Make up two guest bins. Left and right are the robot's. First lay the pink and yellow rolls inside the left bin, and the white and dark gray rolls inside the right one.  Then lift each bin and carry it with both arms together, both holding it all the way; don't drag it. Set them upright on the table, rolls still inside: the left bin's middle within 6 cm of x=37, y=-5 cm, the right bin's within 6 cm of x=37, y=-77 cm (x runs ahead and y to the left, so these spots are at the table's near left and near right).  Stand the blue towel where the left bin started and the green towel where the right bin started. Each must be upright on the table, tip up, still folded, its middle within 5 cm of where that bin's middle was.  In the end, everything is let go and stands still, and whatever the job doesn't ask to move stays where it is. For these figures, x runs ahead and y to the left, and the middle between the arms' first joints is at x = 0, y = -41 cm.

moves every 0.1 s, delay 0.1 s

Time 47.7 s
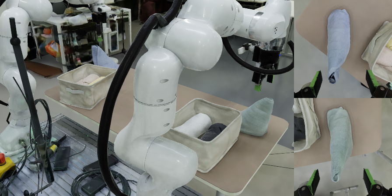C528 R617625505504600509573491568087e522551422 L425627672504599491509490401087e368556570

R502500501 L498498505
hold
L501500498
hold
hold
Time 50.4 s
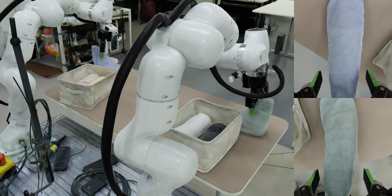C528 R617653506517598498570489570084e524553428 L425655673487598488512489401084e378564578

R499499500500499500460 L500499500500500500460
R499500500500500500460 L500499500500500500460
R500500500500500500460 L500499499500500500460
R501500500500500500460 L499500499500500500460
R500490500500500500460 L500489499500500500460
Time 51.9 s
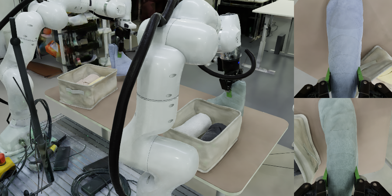C528 R591644532517599497575489565046e520554434 L459646652488598487520489403048e387566573

R466499539500503500490 L539499463500497500490
R466499538500503500490 L535500460500497500490
R466499538499504500490 L533499458500497500490
R466500539499504500490 L530500455500497500490
R466501540500503500490 L528500454501497499490
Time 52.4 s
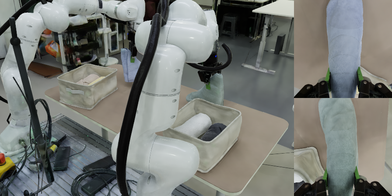C528 R572645552517598495579489561046e519558445 L478646630488598486525489404048e391566568

R468499536500503500490 L526500455501497499490
R469499534500503500490 L525500457500497499490
R479505525 L519505468
R487512516500501501490 L514510479500498500490
R497515505 L506515493
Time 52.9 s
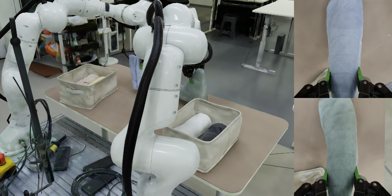C528 R558648566517598494581489558046e518564455 L489649610489598486529489405048e393565563

R499513503 L503516499
R499511501 L500513502
R500509501 L500509501
R500505502 L501503500
R500502502 L501502500
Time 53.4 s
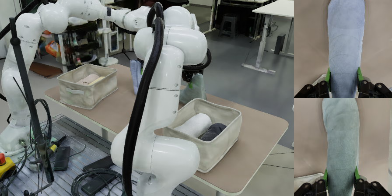C528 R558653566517598495581490558046e518565456 L490654610489598486530489405048e394566563

L501502500
L501502500
hold
hold
hold
hold
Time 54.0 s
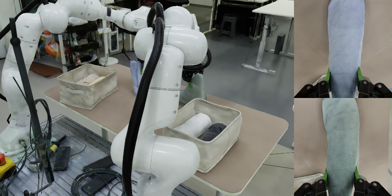C528 R558653567516599495581490558046e518565457 L490654610489598486530489405048e394566563

R500501500500500500540 L500501500500500500539
R500501500500501500540 L500500500500500500539
R500500500500500500540 L500500500500500500539
R500498500500500500533 L500498500500500500531
R500495499500500500525 L500496501500500500521
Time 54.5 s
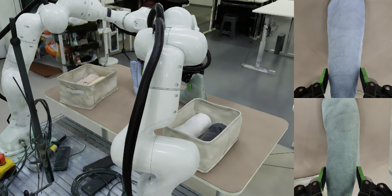C528 R558653567516599495581489558071e518565457 L490655610490598486529489405075e394566563

R499497498499500500516 L499497500500500500512
R499491499500500500507 L499490500
R500483500 L499483500
R500471499 L500471500
R500466499 L500466500
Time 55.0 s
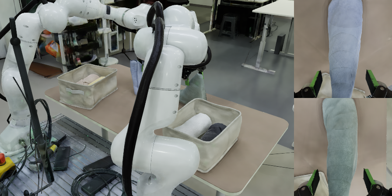C528 R558646567517598495581489557087e518564456 L490648610490598486529489405087e393565562

R499455500 L500455500
R499447499 L499447501
R496447491503500499500 L492447498502500497500
R494453483506500498500 L484454494504500494500
R491470473510500496500 L474471488506500490500
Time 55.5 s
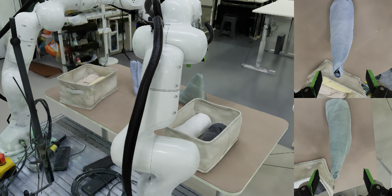C528 R557619563518598502581484557087e515559446 L486621608496599489528490405087e384560558

R490482469513500495500 L471482486507500488500
R491495476510500496500 L478495489505500491500
R495498484506500498500 L486498493503500494500
R500499497 L497500499
hold
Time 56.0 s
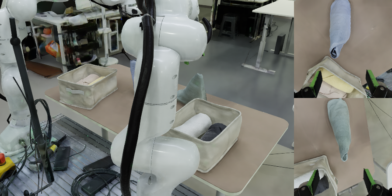C528 R554615554522596514580474554087e512551429 L478617604508600495528493404087e368551551

hold
hold
hold
hold
hold
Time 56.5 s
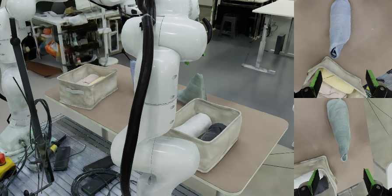C528 R554615554523596514580474554087e512551429 L478617604508600495527493404087e367551550

hold
hold
hold
hold
hold
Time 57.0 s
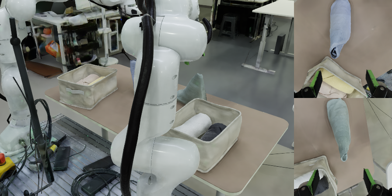C528 R554615554523596514580474554087e511551429 L478617604508600495527493404087e367551550

hold
hold
hold
hold
hold
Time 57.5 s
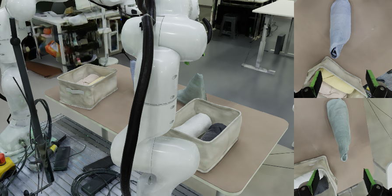C528 R554615554523596514580474554087e511551429 L478617604508600495527493404087e367551550

done
